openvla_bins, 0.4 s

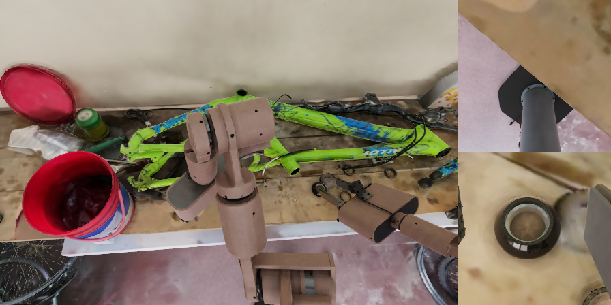R 289 102 713, -42 -24 88, 84 -47 27, 55. L -52 120 614, -4 44 90, 70 -63 34, 81. Camera 734, 3 -46 -89

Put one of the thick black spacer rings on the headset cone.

216 113 156 110 135 142 168 128 128 128 128 128 128 253
